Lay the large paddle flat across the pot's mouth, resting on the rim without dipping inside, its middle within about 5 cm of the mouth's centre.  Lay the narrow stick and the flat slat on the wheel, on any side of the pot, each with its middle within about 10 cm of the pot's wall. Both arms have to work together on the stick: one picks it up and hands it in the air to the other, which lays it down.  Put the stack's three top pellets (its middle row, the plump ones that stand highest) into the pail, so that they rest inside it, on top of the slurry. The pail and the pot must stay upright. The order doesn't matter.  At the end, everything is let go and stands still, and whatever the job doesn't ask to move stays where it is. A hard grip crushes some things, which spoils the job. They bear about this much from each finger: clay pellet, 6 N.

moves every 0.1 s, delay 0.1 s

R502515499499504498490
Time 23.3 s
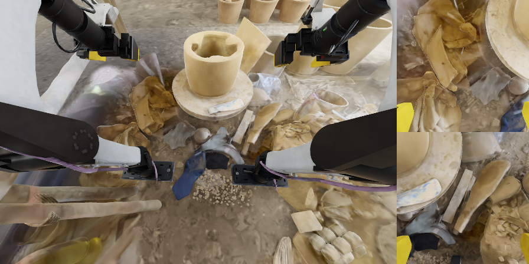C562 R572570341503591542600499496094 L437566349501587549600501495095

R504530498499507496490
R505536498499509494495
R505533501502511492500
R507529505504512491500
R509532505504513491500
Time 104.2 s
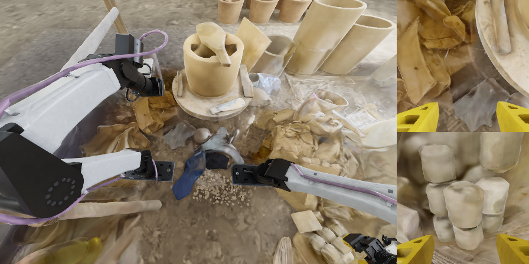C562 R634659210497600499541501409053 L452603351500583556600499501050

R502500501
hold
hold
hold
hold
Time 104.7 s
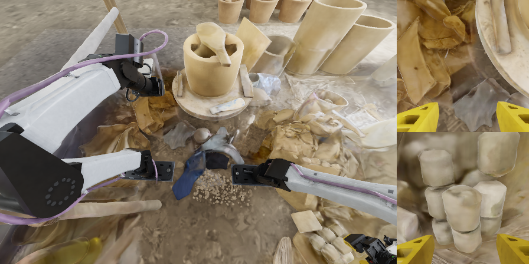C562 R634659210498600500541500409053 L452603351500583556600499501050

R500510502
R500517503
R500522503500499501500
R499522504
R499518505
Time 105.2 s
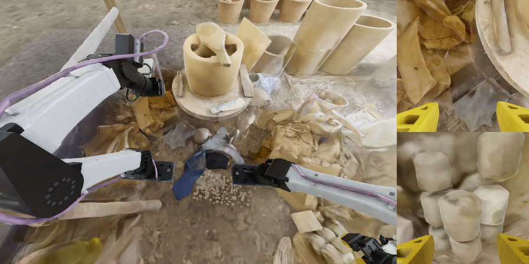C562 R635663210498600500541501409053 L452603351500583556600499501050

R499515505
R499510506
R498510506
R497511506
R496513506
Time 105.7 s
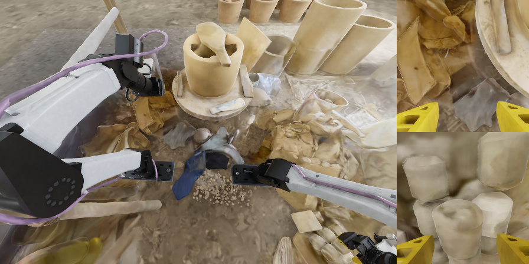C562 R636667209499600499542500409053 L452603351500583556600499501050

R495514506
R496511506
R496507506
R496505506
R496504506
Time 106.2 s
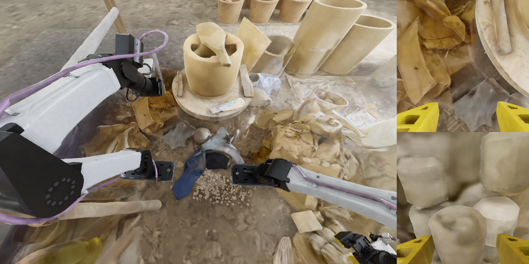C562 R635670210499600499542500409053 L452603351500583556600499501050

R496503505
R496503506
R497503505
R498502503
hold
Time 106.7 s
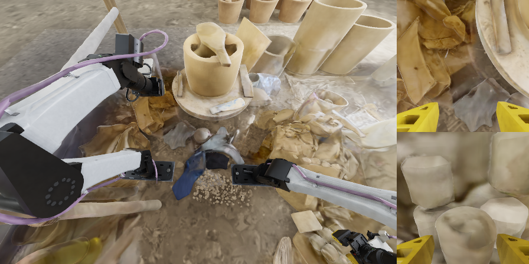C562 R635671211498600500542501409053 L452603351500583556600499501050

hold
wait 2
R499500499500500500494
R499500499500500500494
R499500499500500500488
R499500499500500500492
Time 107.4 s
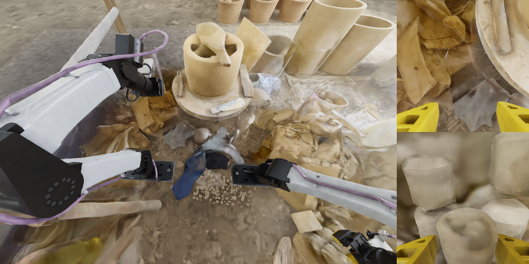C562 R635671211498600500543501410046 L452603351500583556600499501050

R499500501501500501495
R498500501
R498500501
hold
hold
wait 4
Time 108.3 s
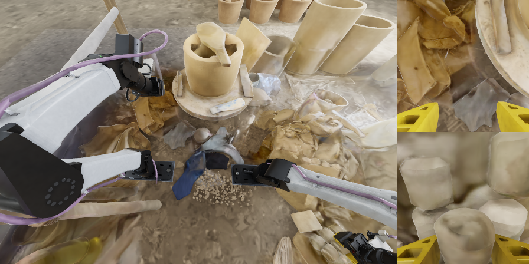C562 R635671211498600500543500410041 L452603351500583556600499501050

hold
hold
R499487501
R500475501
R500462502
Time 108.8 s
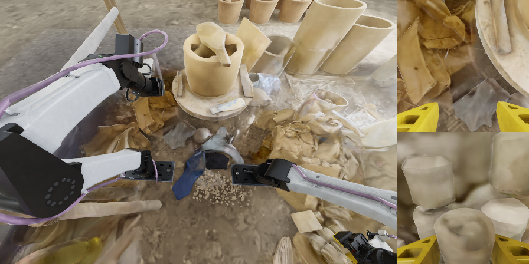C562 R634671211497600501543502410041 L452603351500583556600499501050

R502450501
R506441504498499495500
R511437505497499492500
R514442513497499491500
R513449523498498491500
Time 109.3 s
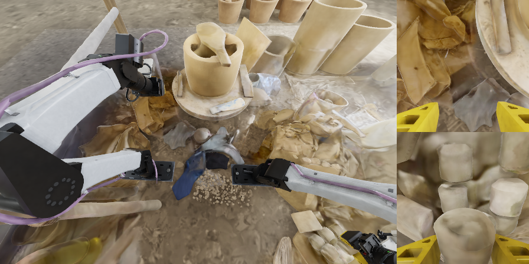C562 R632658214494600504543506410041 L452603351500583556600499501050

R511457532499498491500
R509462536500499491500
R510463535500500490500
R512463533499501489500
R513463533499501489500
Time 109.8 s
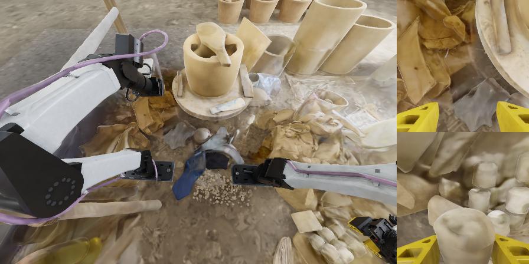C562 R633645227498600506547506412041 L452603351500583556600499501050

R513463534500501488500
R512464535500501488500
R511465535501501488500
R511465536501501489500
R512465536501501489500
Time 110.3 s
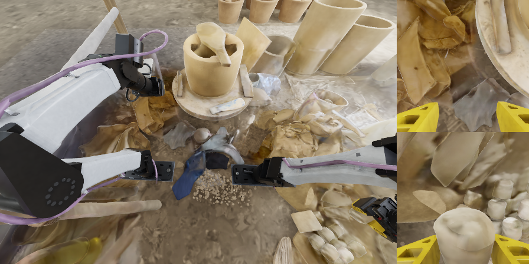C562 R634635241504600508549505413041 L452603351500583556600499501050

R511465536501501489500
R510466536501501488500
R510466536502501488500
R510466537502501488500
R511467538502501488500
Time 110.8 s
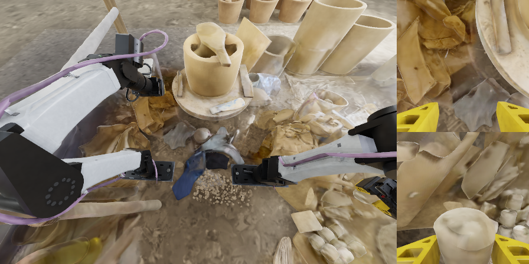C562 R635626255509599510552504414041 L452603351500583556600499501050

R511468539503501488500
R512469540503501488500
R513469541503501488500
R515468542503502487500
R517468543504502486500
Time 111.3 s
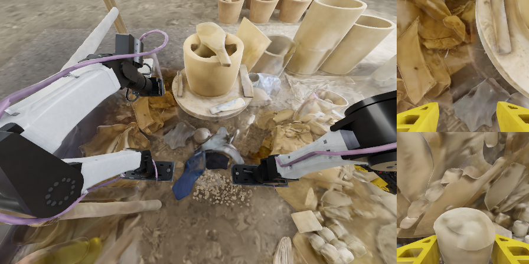C562 R635619271512599513555504416041 L452603351500583556600499501050

R520466543504502485500
R522465543504502484500
R524466544504502484500
R524467545504502484500
R525468544504502484500
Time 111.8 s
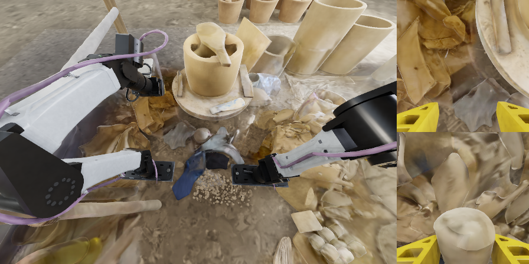C562 R635614289514598516558505418041 L452603351500583556600499501050

R526470544504502484500
R527474545504502484500
R528478546504502485500
R530481547505502485500
R532482547505502485500
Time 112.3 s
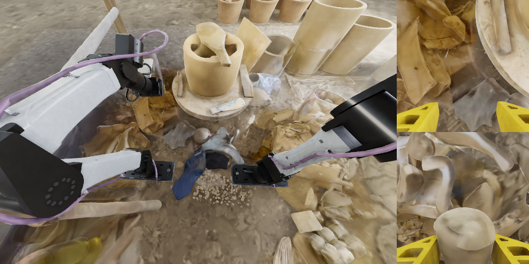C562 R637610306517597518561504421041 L452603351500583556600499501050

R533481548506502485500
R533481550506502485500
R533481551507501484500
R532482552507501484500
R532482552507501485500
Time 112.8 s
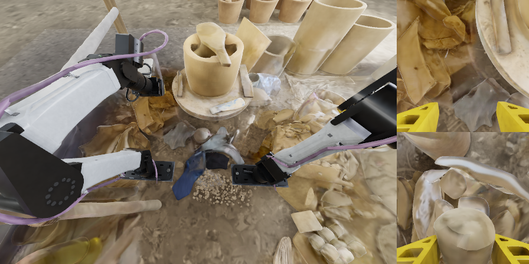C562 R640611323519596520564503423041 L452603351500583556600499501050

R533481554508501485500
R532481553508501485500
R528480540508502486500
R526480536508502486500
R526479533508502486500
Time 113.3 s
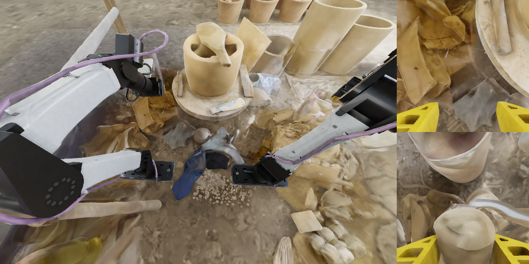C562 R644612339521595522566502425041 L452603351500583556600499501050

R527479535508502486500
R525479535508501487500
R523479532508501487500
R522478527508502488500
R521478525508502488500
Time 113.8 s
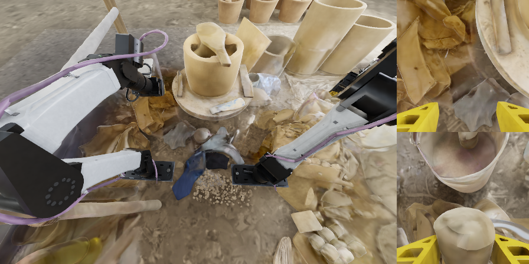C562 R646613346523595523567502426041 L452603351500583556600499501050

R521478522508502488500
R520479522507502488500
R520480522507501488500
R521479524507501488500
R519479521507501489500
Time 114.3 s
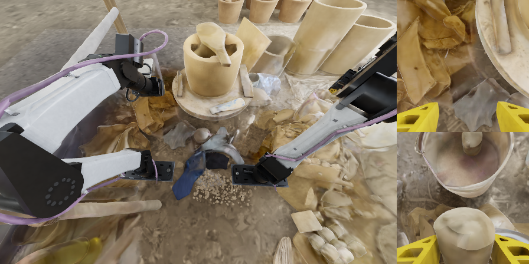C562 R647613350524594524567501426041 L452603351500583556600499501050

R518479517507502489500
R517479514507502489500
R516479513507502489500
R516479513507502489500
R516479513507502489500
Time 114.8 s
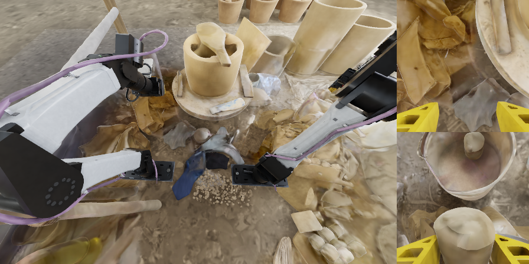C562 R648613351525594524567501426041 L452603351500583556600499501050

R516479513507501490500
R514481511506501491500
R511483509506501493500
R508486507504500494500
R504489504503500496500
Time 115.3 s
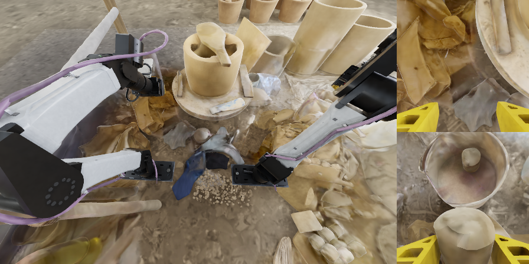C562 R651611354531591527566500425041 L452603351500583556600499501050

R502491502502500498500
R500492500
R500494500
R499497499
hold
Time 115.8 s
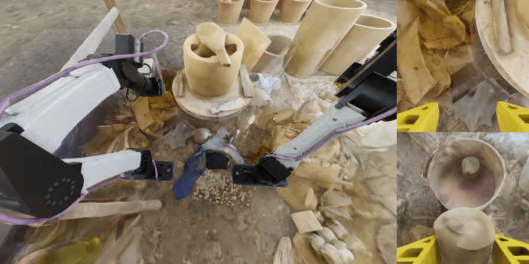C562 R652608355534590529566499425041 L452603351500583556600499501050

R498502499
R498502499
R498502499
R498502499
R499502499
R499502498
R499502499
R499502499
hold
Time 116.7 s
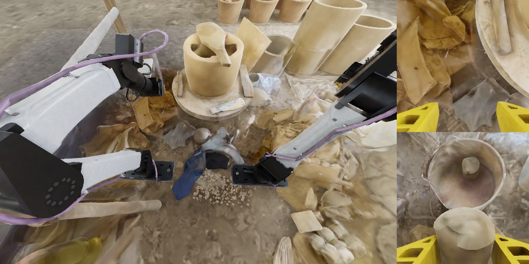C562 R652608355533590529566499425041 L452603351500583556600499501050

hold
R505508507502505504500
R509514514504510509500
R514522522507515513500
R515536526508518518500
R512548525508519522500
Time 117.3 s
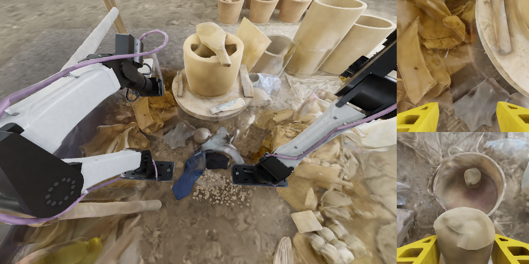C562 R656606360534589532559507419041 L452603351500583556600499501050

R511549525509520523500
R511545526511520522500
R512541527513520521500
R513543526514519520500
R513546525514518519500
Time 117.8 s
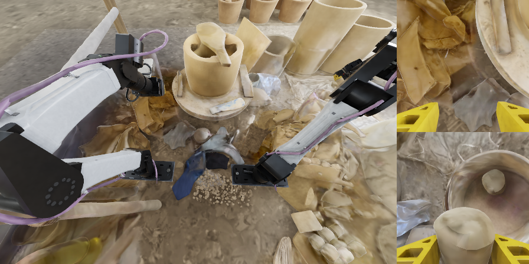C562 R661617371523590538535529411041 L452603351500583556600499501050

R511554518509512518500
R509555514505507516500
R506552510503502514500
R501544504501500512500
R497540500499499510500
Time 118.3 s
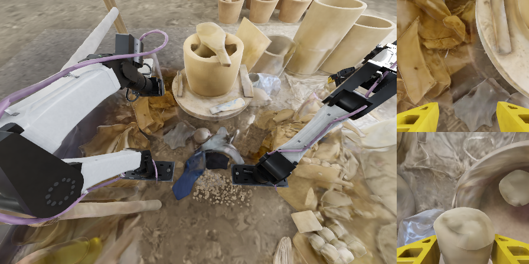C562 R665630379514588545519542411041 L452603351500583556600499501050

R497537499499499508500
R498535499499499506500
R498535499499500506500
R499535499499500505500
R500536499499500505500
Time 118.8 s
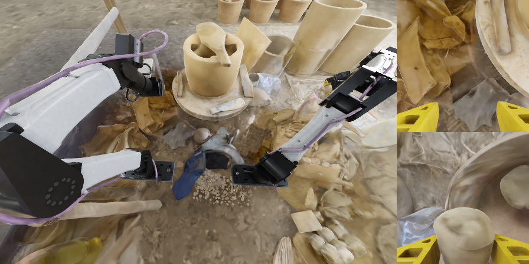C562 R665635379510589545517543411041 L452603351500583556600499501050

R500537499499499505500
R499538499498499505500
R499536499498499505500
R500531499499499504500
R500525499499499503500
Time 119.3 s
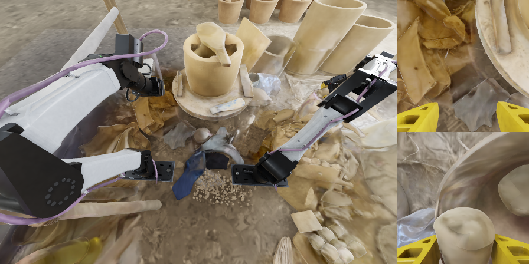C562 R665640380509589544516542411041 L452603351500583556600499501050

R499523498499499503500
R499523498500499503505
R499523498499499503505
R499523498499499503500
R498523497499499504500
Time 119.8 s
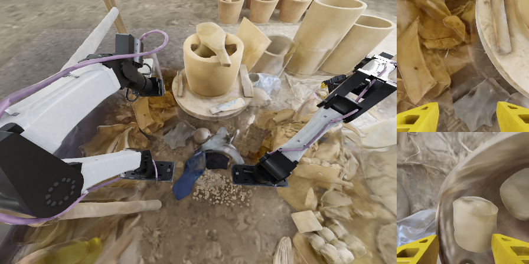C562 R665640380509589545517543411045 L452603351500583556600499501050

R498521496498500503500
R498514496
R499506497
hold
hold
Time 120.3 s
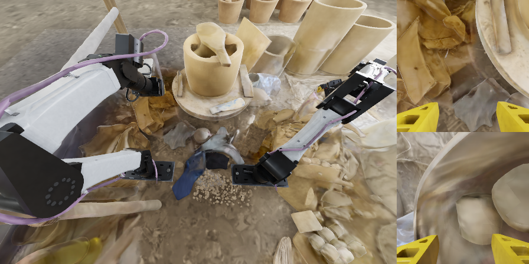C562 R665646379506590544515543411045 L452603351500583556600499501050

hold
hold
hold
R500498500
R500497500
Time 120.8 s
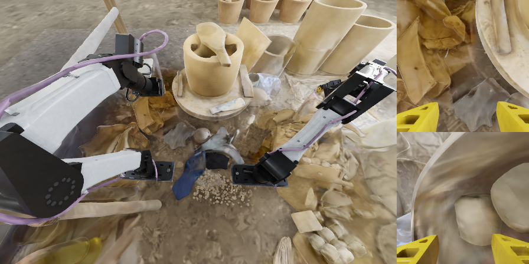C562 R665647379506590544515542411045 L452603351500583556600499501050

R500497500
R500497500
R500496500
R501496500
R501496500
R500496500
R500496500
R500496500
R500495501
R500494501
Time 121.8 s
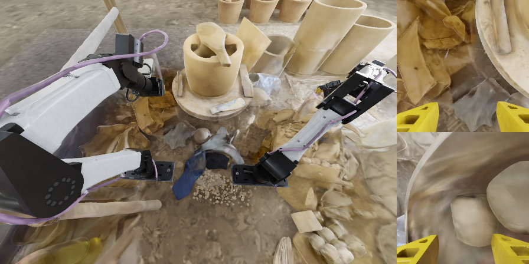C562 R665648379506590543515542410045 L452603351500583556600499501050

R501494501
R501494501
R501495501
R501495501
R501495501
R500496501
R500497501
R500498501
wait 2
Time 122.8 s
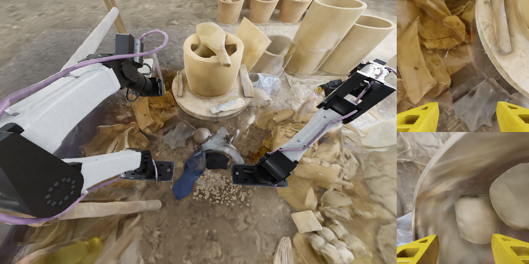C562 R665646379506590543515542411045 L452603351500583556600499501050

hold
R500488499
R499476497
R498464496501501497500
R497458494501502496500
R495456491500501493500
R497457489499501490500
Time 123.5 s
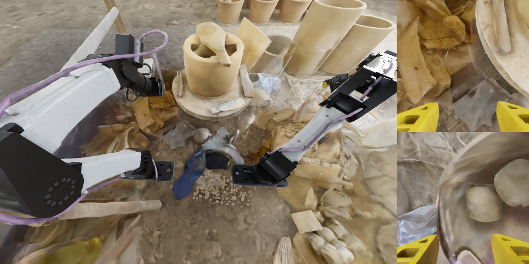C562 R664635378509589544516543411045 L452603351500583556600499501050

R492472482494496489500
R490482478489490487500
R488490476486485486500
R487493476485482485500
R485493475485481485500
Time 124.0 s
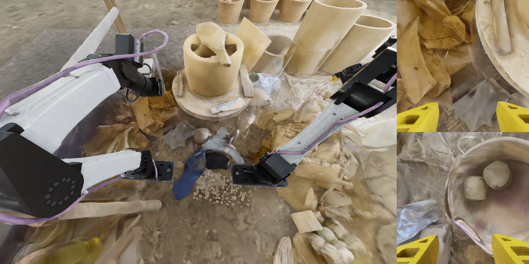C562 R660620369518590539529533410045 L452603351500583556600499501050

R485490475486480484500
R486488472487480483500
R487488469488480483500
R489491465490483486500
R492494462491486488500
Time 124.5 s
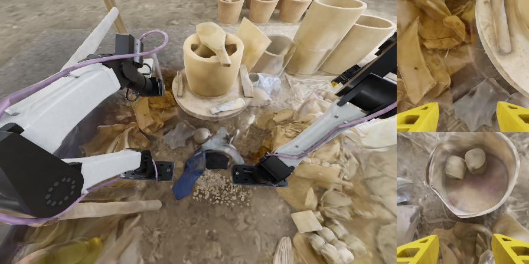C562 R652614357525592530553513416045 L452603351500583556600499501050

R493497461492489490500
R497502457493494494500
R497504456494497497500
R497506456495499499500
R495508455496501501500
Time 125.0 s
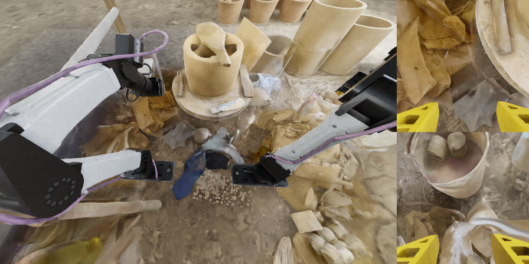C562 R648609340530592526563502422045 L452603351500583556600499501050

R494508456496501503500
R493509456496502504500
R491511456496501505500
R487513455496501507500
R485513456496501507500
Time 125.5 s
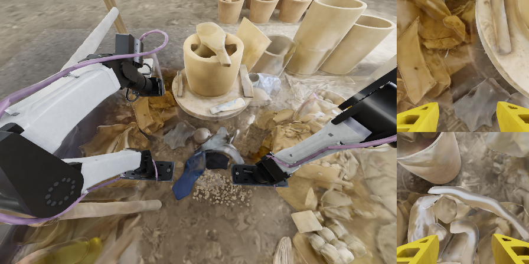C562 R647608322531593520559498419045 L452603351500583556600499501050

R485514457497501508500
R484515457497501508500
R484516457498500508500
R483518458498500508500
R483519459498499508500
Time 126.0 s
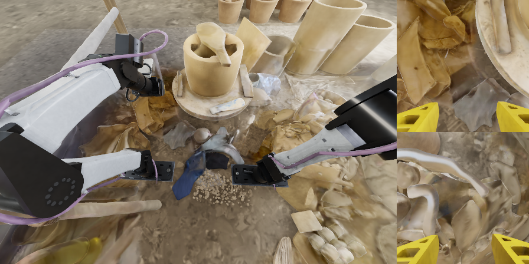C562 R644609303528595515555497417045 L452603351500583556600499501050

R484519460498499508500
R484521460499499508508
R484522460499499508508
R483522461500499508505
R484523463500498508500
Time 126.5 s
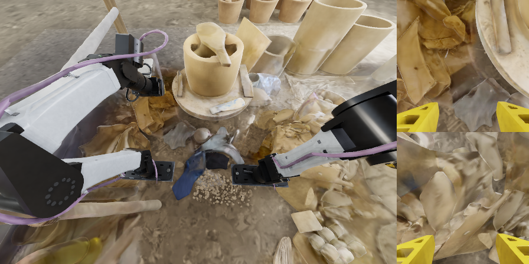C562 R641613284524597511552497415053 L452603351500583556600499501050

R484524464500498508500
R484525464500498508500
R484526464501498507500
R484529465501498507500
R485531466501497507500
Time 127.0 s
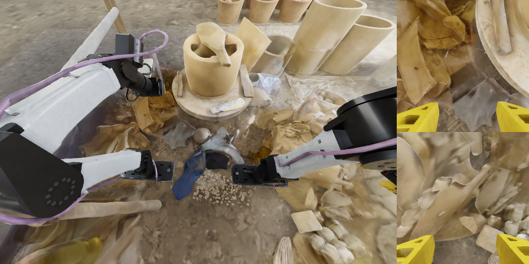C562 R637617267520598507550496413053 L452603351500583556600499501050

R488532467501497507500
R489534466502497507500
R488537466502498508500
R487538466502498508500
R487537467503497507500
